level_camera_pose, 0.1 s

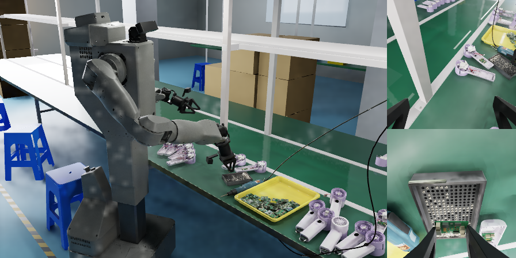R 187 807 1629, 29 95 6, -20 0 98, 31. L 14 609 1988, 88 35 -33, -34 -3 -94, 89. Camera 879, 0 34 94, 100 0 0
R547702657529595506480500598031 L503652747588535467466497406089

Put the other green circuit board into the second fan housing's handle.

R546701673518598495527500596025
